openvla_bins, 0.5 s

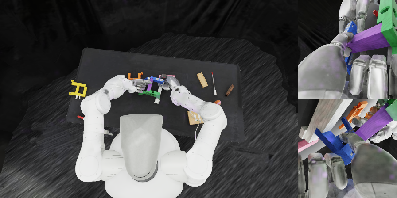R 71 -126 1325, -74 -4 67, -33 89 -31, 9, tips -39 -86 194, -40 -102 194, -24 -78 98, -3 -82 92, 18 -87 80. L 12 -104 1291, 100 8 -1, -1 28 96, 31, tips -45 74 197, -45 114 198, -25 75 101, -5 78 96, 15 80 86. Camera 1288, -1 -30 -96

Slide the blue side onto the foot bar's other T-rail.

128 128 127 128 128 129 0 128 128 128 128 128 128 128 128 128 128 128 128 128 128 128 128 128 128 130 128 128 98 127 126 129 128 128 128 128 128 128 128 128 128 128 128 128
